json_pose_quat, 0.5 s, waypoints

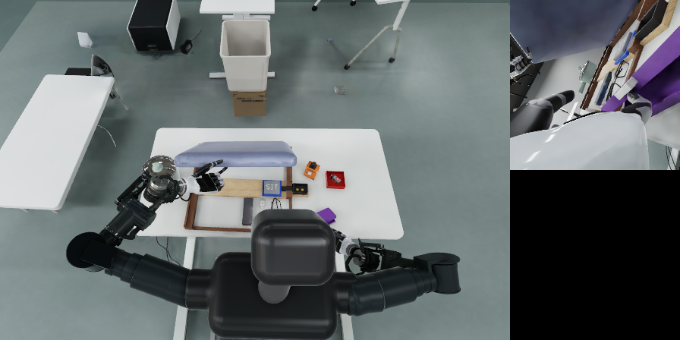R 304 -222 81, 53 84 3, 38 -21 -90, 59, tips 9 145 168, 8 216 171, -6 152 121, -27 157 118, -48 161 114. L 415 180 374, 75 -61 25, 19 -16 -97, 60, tips 38 116 191, 41 188 195, 43 128 145, 61 132 143, 79 133 137. Camera -109 29 1241, 50 3 -86, 4 -100 -1
{"right": {"position": [0.304, -0.222, 0.081], "rotation": [0.629, -0.693, 0.041, -0.349], "gripper": 0.059, "thumb": [0.009, 0.145, 0.168], "index": [0.008, 0.216, 0.171], "middle": [-0.006, 0.152, 0.121], "ring": [-0.027, 0.157, 0.118], "little": [-0.048, 0.161, 0.114]}, "left": {"position": [0.415, 0.180, 0.374], "rotation": [0.340, -0.264, 0.553, -0.713], "gripper": 0.060, "thumb": [0.038, 0.116, 0.191], "index": [0.041, 0.188, 0.195], "middle": [0.043, 0.128, 0.145], "ring": [0.061, 0.132, 0.143], "little": [0.079, 0.133, 0.137]}}

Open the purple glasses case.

{"right": {"position": [0.338, -0.206, 0.113], "rotation": [0.629, -0.693, 0.038, -0.350], "gripper": 0.065}, "left": {"rotation": [0.339, -0.265, 0.554, -0.713], "gripper": 0.065, "index": [0.041, 0.187, 0.195]}}
